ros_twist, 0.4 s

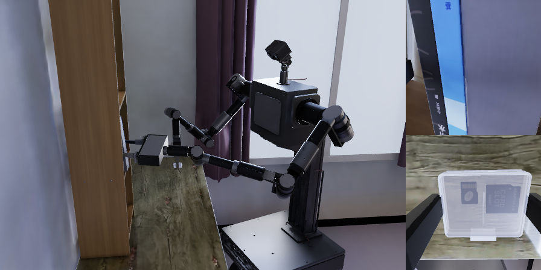R 525 -318 117, -1 0 -100, -35 -94 0, 52. L 927 137 450, 83 -55 0, 54 82 -20, 82. Base. Head -7 39. Camera 1239 1510 1006, -41 -85 -34, -90 43 0

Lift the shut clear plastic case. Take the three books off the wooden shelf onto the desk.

right_twist: {linear: {x: 0.000, y: 0.000, z: 0.000}, angular: {x: 0.00, y: 0.00, z: 0.00}}
right_gripper: {position: 0.047}
left_twist: {linear: {x: 0.021, y: -0.008, z: 0.011}, angular: {x: -0.02, y: 0.01, z: 0.00}}
left_gripper: {position: 0.082}
cmd_vel: {linear: {x: 0.000, y: 0.000}, angular: {z: 0.000}}
head: {pan: 0.00, tilt: 0.00}
